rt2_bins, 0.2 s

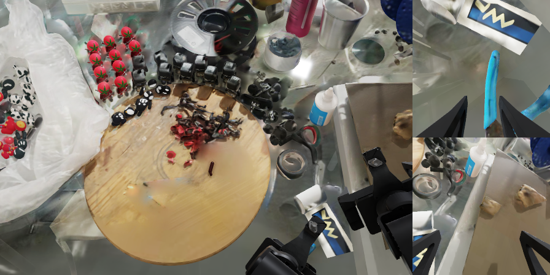R 439 -227 116, 78 0 -63, 31 -87 39, 99. L 314 -86 14, 37 -27 -89, -61 -79 -1, 39. Camera 100 48 820, 50 3 -86, 5 -100 0

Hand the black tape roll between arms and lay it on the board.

0 128 128 128 128 128 128 2 128 129 127 128 128 129 153
